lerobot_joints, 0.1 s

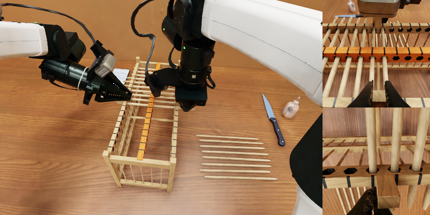R joints 29 111 104 -80 2 -61, 336 -80 174, 6 -1 -100, 100 -3 6, 5. L joints -3 110 83 -62 66 89, 350 80 187, -4 -91 -41, -100 4 0, 12. Camera 23 -31 523, 66 3 -75, 7 -100 2
{"right_j1.pos": 28.5, "right_j2.pos": 111.3, "right_j3.pos": 104.1, "right_j4.pos": -80.5, "right_j5.pos": 2.4, "right_j6.pos": -60.6, "right_grip.pos": 5, "left_j1.pos": -2.8, "left_j2.pos": 110.0, "left_j3.pos": 83.2, "left_j4.pos": -62.4, "left_j5.pos": 65.7, "left_j6.pos": 89.1, "left_grip.pos": 12}

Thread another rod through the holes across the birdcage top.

{"right_j1.pos": 29.5, "right_j2.pos": 112.7, "right_j3.pos": 106.1, "right_j4.pos": -80.9, "right_j5.pos": 1.5, "right_j6.pos": -59.7, "right_grip.pos": 0, "left_j1.pos": -2.8, "left_j2.pos": 111.3, "left_j3.pos": 83.8, "left_j4.pos": -63.2, "left_j5.pos": 65.3, "left_j6.pos": 89.6, "left_grip.pos": 0}
